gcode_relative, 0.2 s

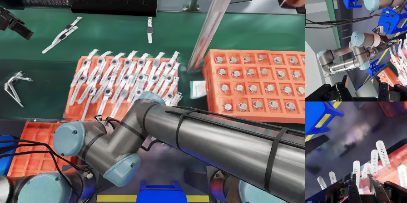R 218 103 75, 28 -27 -92, 66 75 -1, 28. L 342 288 466, -50 -80 -33, 48 6 -88, 59. Camera 75 -5 710, 39 1 -92, 1 -100 -1

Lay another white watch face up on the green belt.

T1 G91 G1 X0.3 Y0.2 Z0.4 A0.1 B-0.1 C0.1 S27.8
T2 G91 G1 X0.0 Y0.0 Z0.0 A0.0 B0.0 C0.0 S58.3
